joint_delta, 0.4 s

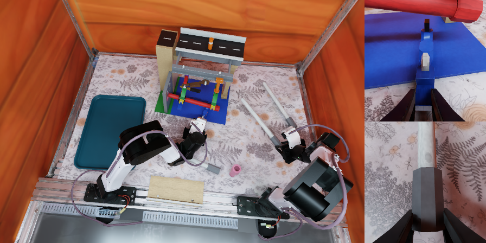R joints -39 79 37 -33 -37 -69, 252 -388 52, 54 33 -78, 54 -84 1, 28. L joints -59 124 47 52 -39 -16, 339 -40 26, 90 -28 -34, -29 -96 0, 17. Camera -135 19 940, 47 2 -88, 8 -100 2

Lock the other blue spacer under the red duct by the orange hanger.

R498536459564500504472 L500500500500500500483
